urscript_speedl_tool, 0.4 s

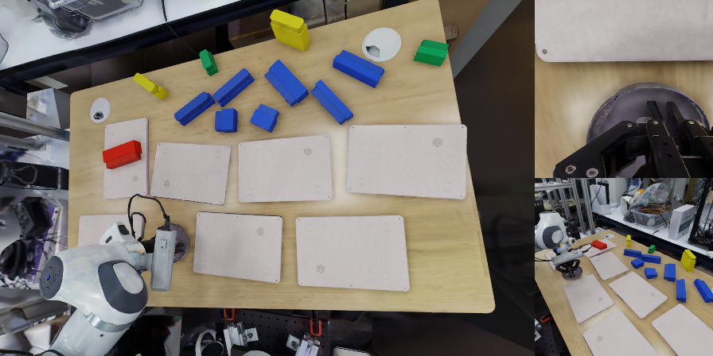R -470 678 -120, 3 100 -1, -9 -1 -100, 12. Camera 700, -28 95 11, 96 28 0

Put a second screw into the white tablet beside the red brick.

speedl(in_tool([0.001, -0.001, 0.007, 0.00, 0.00, 0.00]), a=5)
rq_move(220)
